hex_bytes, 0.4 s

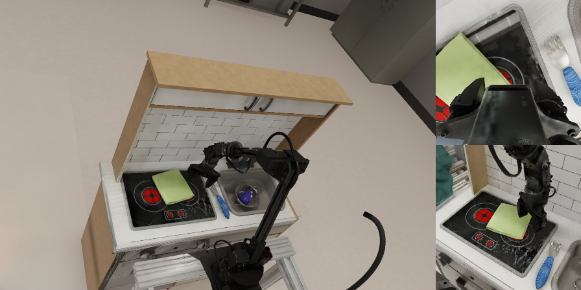R 301 806 652, 0 100 1, 100 0 -9, 54. Camera 916, 30 67 68, 91 -41 0

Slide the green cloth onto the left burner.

7CE69483881B81B658000
